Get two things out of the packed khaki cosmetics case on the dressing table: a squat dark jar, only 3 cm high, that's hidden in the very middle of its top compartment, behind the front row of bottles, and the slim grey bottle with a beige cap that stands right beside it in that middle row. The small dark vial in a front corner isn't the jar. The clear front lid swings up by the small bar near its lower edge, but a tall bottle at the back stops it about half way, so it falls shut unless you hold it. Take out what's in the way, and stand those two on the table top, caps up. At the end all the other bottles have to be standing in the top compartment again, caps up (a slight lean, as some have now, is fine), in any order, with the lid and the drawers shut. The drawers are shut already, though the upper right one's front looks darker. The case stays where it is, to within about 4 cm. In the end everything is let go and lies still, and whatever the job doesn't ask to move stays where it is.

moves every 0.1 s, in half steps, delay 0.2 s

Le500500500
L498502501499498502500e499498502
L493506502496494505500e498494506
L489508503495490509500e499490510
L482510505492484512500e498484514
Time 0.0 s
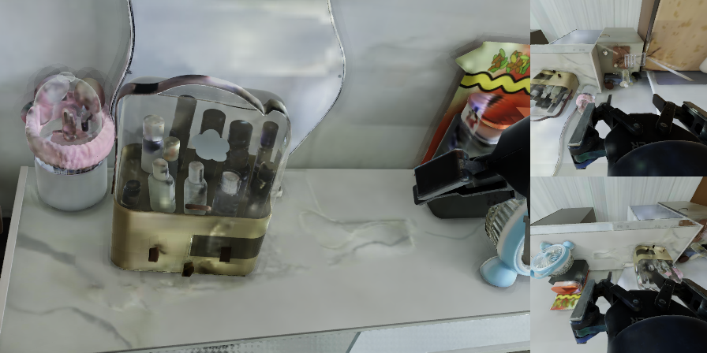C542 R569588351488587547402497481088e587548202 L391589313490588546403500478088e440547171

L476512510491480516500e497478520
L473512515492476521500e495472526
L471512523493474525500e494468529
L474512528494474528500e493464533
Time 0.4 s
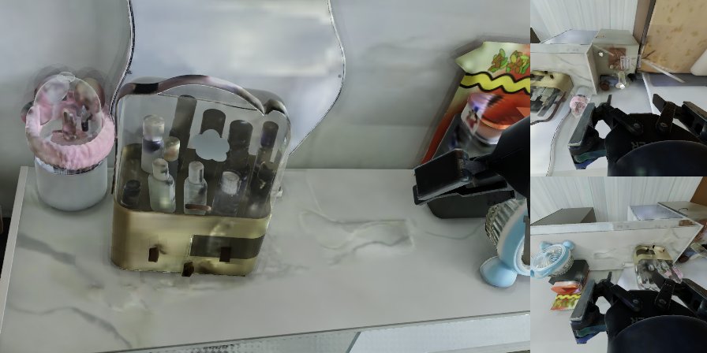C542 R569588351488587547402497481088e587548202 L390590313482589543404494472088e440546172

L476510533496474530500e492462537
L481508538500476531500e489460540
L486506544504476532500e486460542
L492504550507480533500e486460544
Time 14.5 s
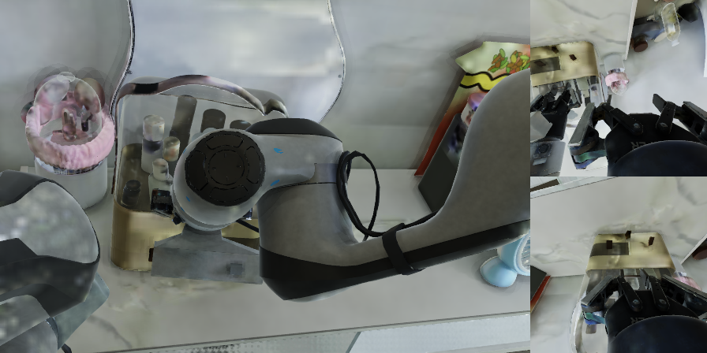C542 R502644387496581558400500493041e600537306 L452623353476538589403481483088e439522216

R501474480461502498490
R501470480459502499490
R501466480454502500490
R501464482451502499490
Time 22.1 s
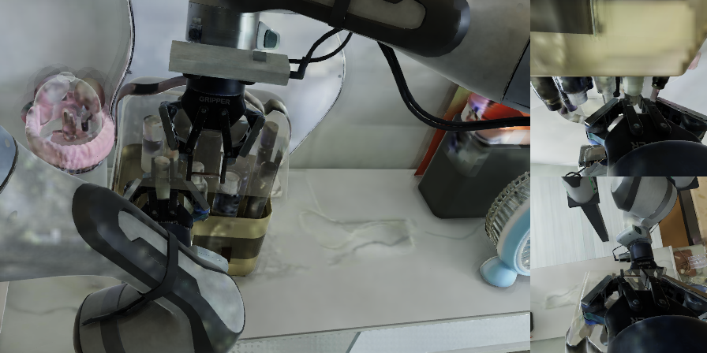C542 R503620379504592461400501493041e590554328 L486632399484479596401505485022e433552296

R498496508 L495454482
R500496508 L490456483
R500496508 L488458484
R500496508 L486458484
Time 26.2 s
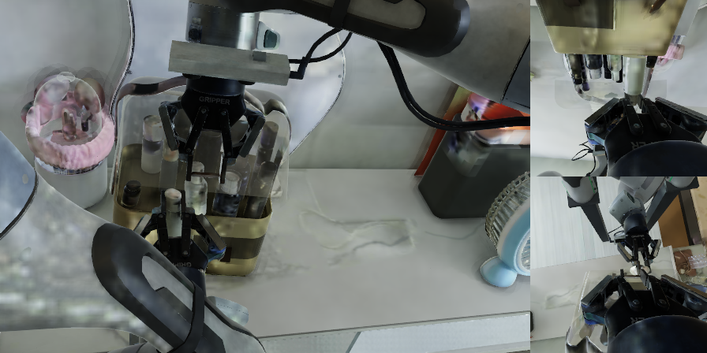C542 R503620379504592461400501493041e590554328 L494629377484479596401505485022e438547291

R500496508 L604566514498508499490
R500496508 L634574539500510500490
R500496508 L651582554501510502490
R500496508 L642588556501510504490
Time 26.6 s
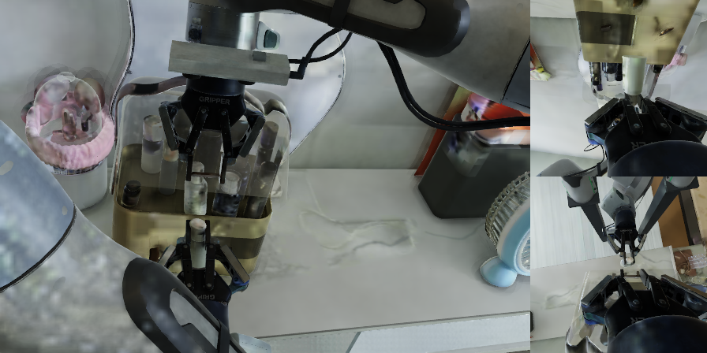C542 R503620379504592461400501493041e590554328 L505636373489480597401506490022e443554295

R500496508 L630590555501510504490e586608520
R500496508 L591588546499506504490e573590508
R500496508 L563578536501506504490
R500496508 L536564527
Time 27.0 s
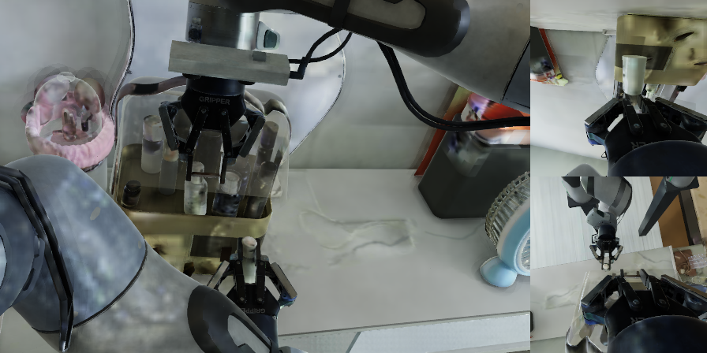C542 R503620379504592461400501493041e589554328 L524649379493480598400506494022e454569300

R500496508 L519556522
R500496508 L512544518e521532500
R498496508 L510536515e520522495
R500496508 L511518511
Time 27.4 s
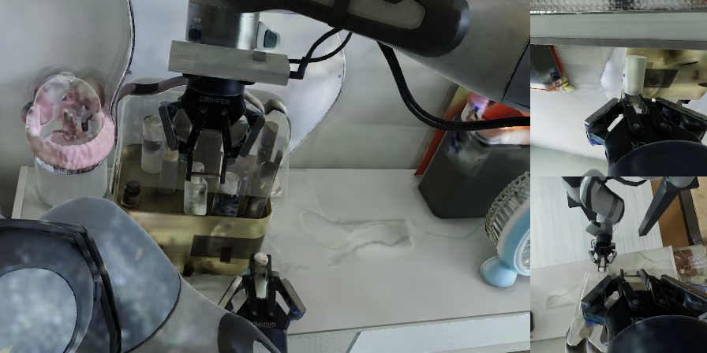C542 R503620379504592461400501493041e589554328 L529660381494479598400504494022e462579300

R500496508 L512506508
R500496508 L509508507
R500496508 L504508507
R500496508 L502508507
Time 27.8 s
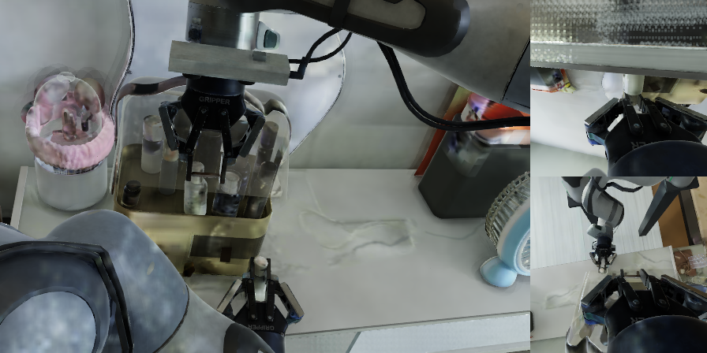C542 R503620379504592461400501493041e589554328 L530662382495477597400503496022e464581299

R500496508 L502508507
R500496508 L501508504
R500496508 L499506502
R500496508 L498506501
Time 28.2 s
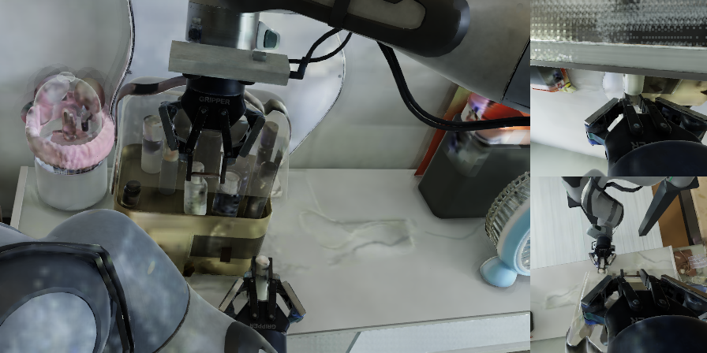C542 R503620379504592461400501493041e589554328 L530662383496478597400505496022e464581299

R500496508 L496506499
R498496508 L496506499
R500496508 L496506499
R500496508 L496506499
R500496508 L496506499
R500496508 L496506499
R500496508 L496506499
R500496508 L496506499498500501530
R500496508 L496506499498500501530
R500496508 L496506499498500501530
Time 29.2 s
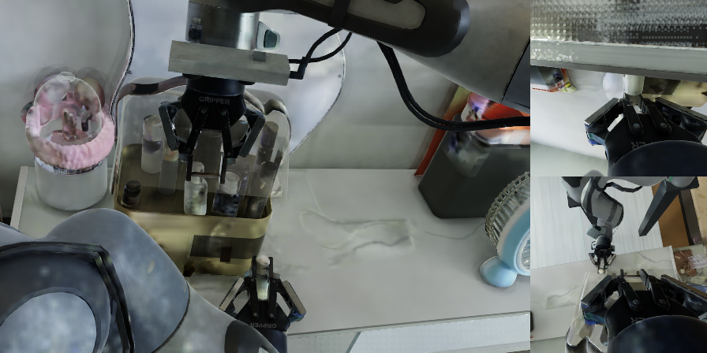C542 R503620379504592461400501493041e589554328 L531663383496478598400505497022e464582299

R500496508 L494496498500498500521
R500496508 L497486497504496499508
R500496508 L499484496
R500496508 L499484496
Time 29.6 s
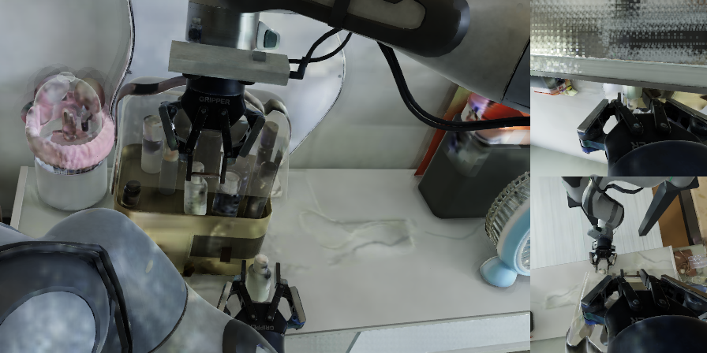C542 R503620379504592461400501493041e589554328 L530665383497481598400504497052e464582300

R500496508 L499486496
R500496508 L501490496
R500496508 L501494498
R500496508
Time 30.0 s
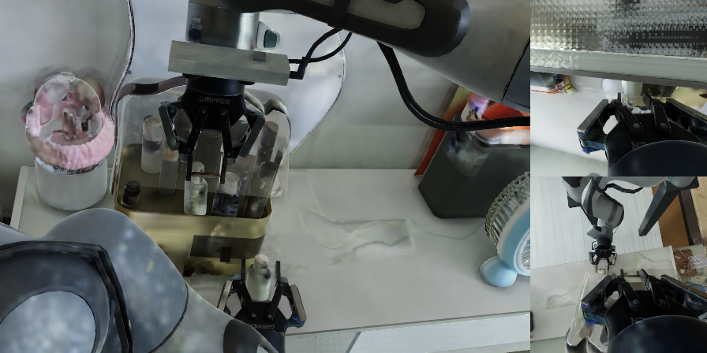C542 R503620379504592461400501493041e589554328 L530664383495480598400505496052e464582300

R500496508
R500496508 L500492492
R500496508 L502484486
R500496508 L501462465
R500496508 L502442447
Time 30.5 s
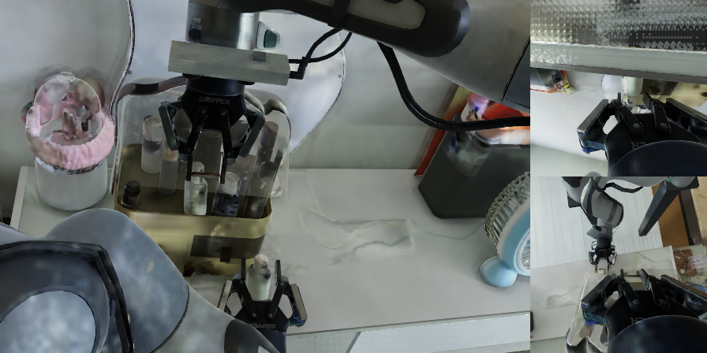C542 R503620379504592461400501493041e589554328 L530663383495479598400506496052e464581299

R500496508 L487422440
R500496508 L471410440497504503500
R500496508 L436402455495502505487
R500496508 L403402469495502505487
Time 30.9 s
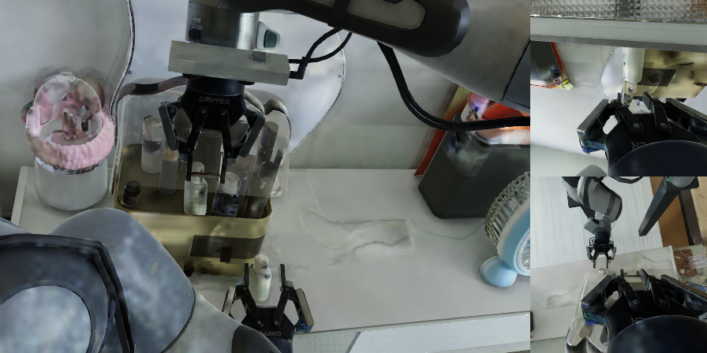C542 R503620379504592461400501493041e589554328 L530658376492479597400507494052e464577298

R500496508 L378402483495500505487
R500496508 L364404489495500503500
R500496508 L378418506493502502500e397386467
R500496508 L399430522494504500500e405406469
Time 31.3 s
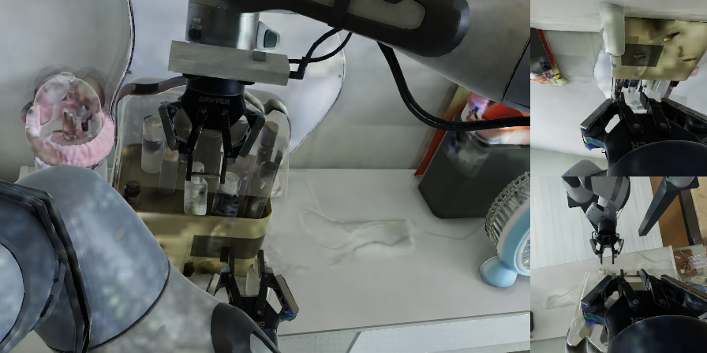C542 R503620379504592461400501493041e589554328 L519645373489480597401506490039e456563296

R500496508 L426450548494506500500
R500496508 L450464567496508501500
R500496508 L479478563498510501500
R500496508 L498486551499510502500
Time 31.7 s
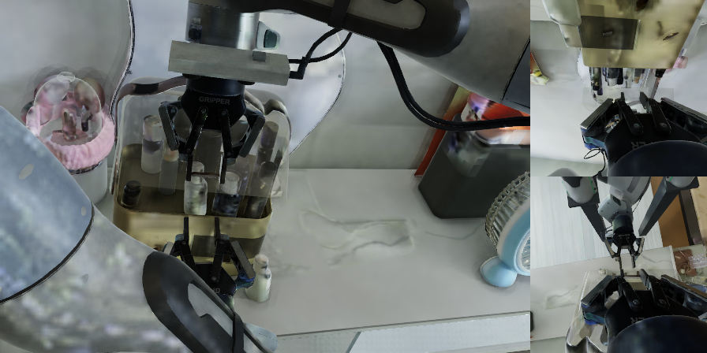C542 R503620379504592461400501493041e589554328 L502636377486482597401506487039e444552293

R500496508 L513490535501510502500
R500496508 L521490522501512502500
R500496508 L522492517501512502500
R500496508 L521492514501510502500
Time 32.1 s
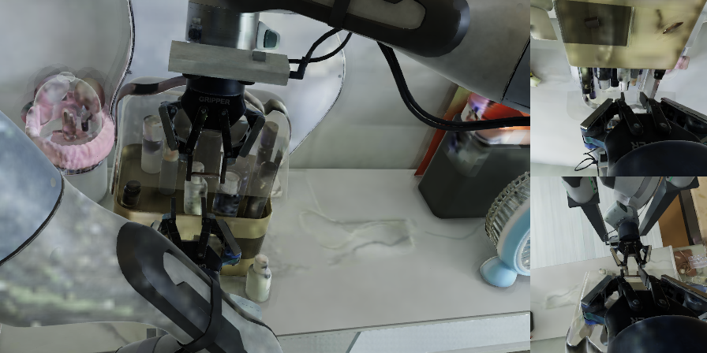C542 R503620379504592461400501493041e589554328 L498635383485484598401506486039e441550293

R500496508 L519492514501510502500
R500496508 L519492514501510502500
R500496508 L515492513501508502500
R500496508 L508494508501506502500
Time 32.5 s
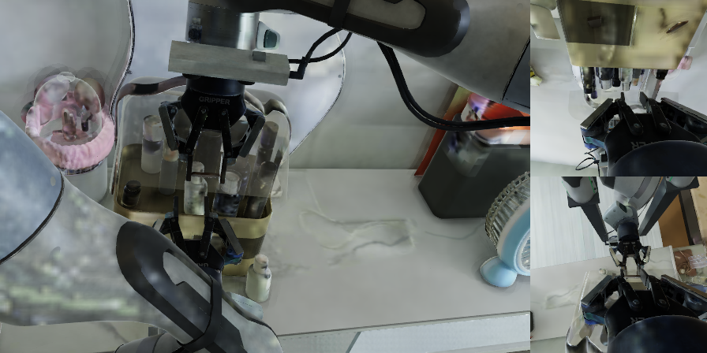C542 R503620379504592461400501493041e589554328 L499634384487483598401506488039e440550293

R500496508 L505494504
R500496508 L502494501
R500496508 L502494499
R500496508 L501496496
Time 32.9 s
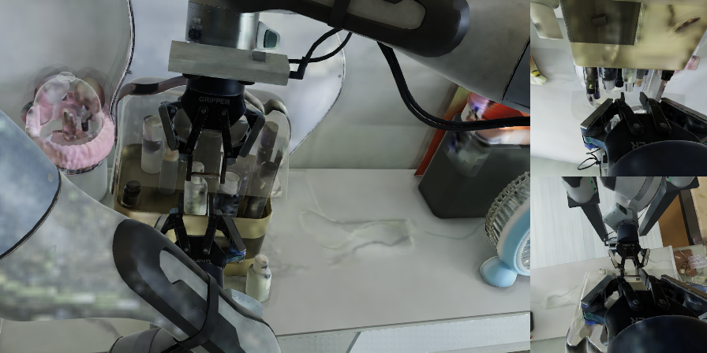C542 R503620379504592461400501493041e589554328 L501634385490483598401506491039e440550293

R500496508 L501498496
R500496508 L499500496
R500496508 L499502496
R500496508 L499502496
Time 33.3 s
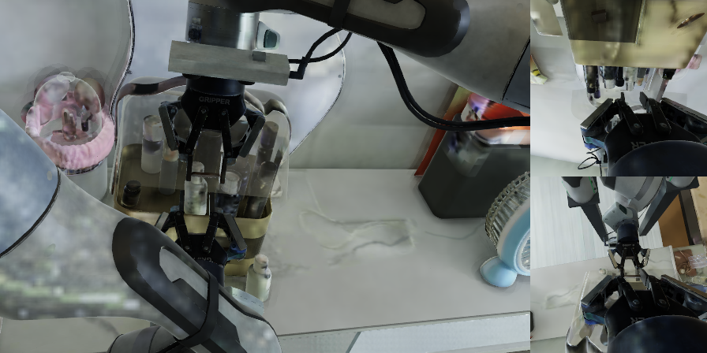C542 R503620379504592461400501493041e589554328 L501633386490483598401506491039e440550293

R500496508 L499502496
R500496508 L497502497
R500496508 L497502497
R500496508 L496502505
R500496508 L498502514
R500496508 L499504533500502500500
R500496508 L500506552
R500496508 L499504562
R500496508 L498504566
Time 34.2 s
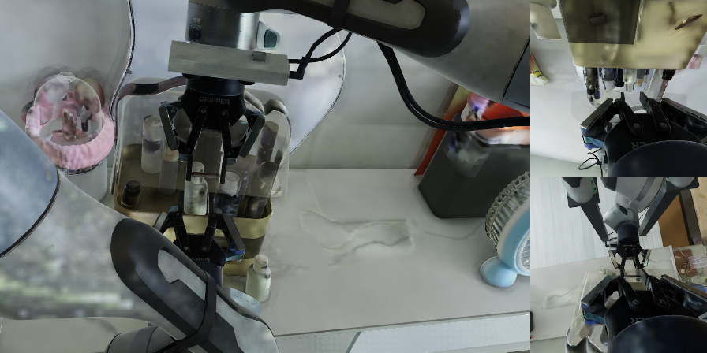C542 R503620379504592461400501493041e589554328 L501634387492483598400505492039e440550293

R500496508 L501504563
R500496508 L502508561
R500496508 L503512555
R500496508 L503516551
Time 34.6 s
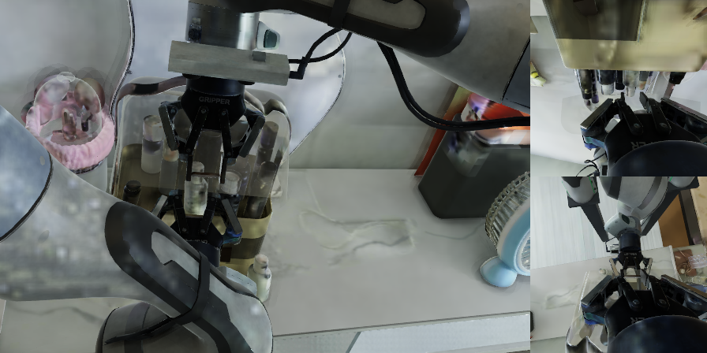C542 R503620379504592461400501493041e589554328 L500633394493482598400504493039e439550293

R500496508 L500518537
R500496508 L499520525
R500496508 L499522518
R500496508 L502522517
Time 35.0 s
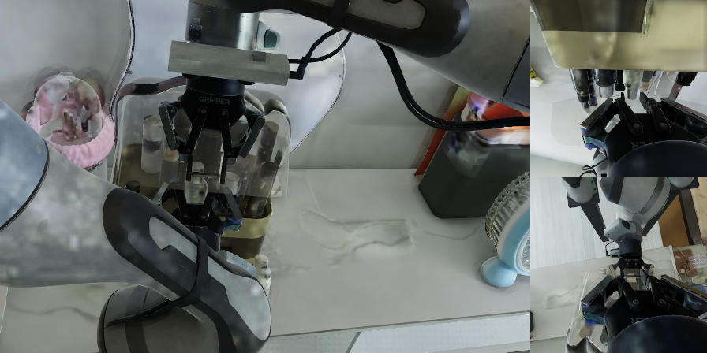C542 R503620379504592461400501493041e589554328 L499631398493482598400504494039e439551294

R500496508 L502522517
R500496508 L502522517
R500496508 L502522517
R500496508 L502522517
R500496508 L500520516499498498461
R500496508 L498516514499498498461
R500496508 L499510510499498498462
R500496508 L499502504499500498478
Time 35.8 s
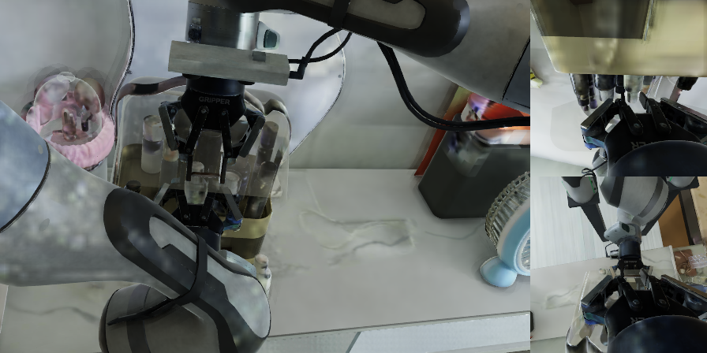C542 R503620379504592461400501493041e589554328 L499633399493482598400504493030e439552295

R500496508 L501502498498500499478
R500496508 L500502494500500500478
R500496508 L502502494
R500496508 L500502494
